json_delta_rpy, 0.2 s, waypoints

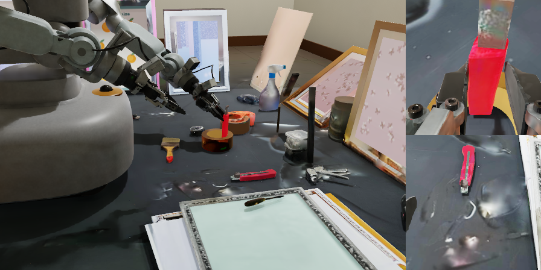R 302 -224 269, 81 9 -59, 11 -99 1, 92. L 509 88 113, 55 -62 -57, -72 -69 5, 25. Camera 158 -1218 600, 19 91 -38, 98 -20 0

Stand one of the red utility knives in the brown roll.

{"left": {"position": {"x": 0.1, "y": 0.2, "z": -4.7}, "rotation": {"roll": 0.1, "pitch": 0.0, "yaw": 0.1}, "grip": 0.00}}
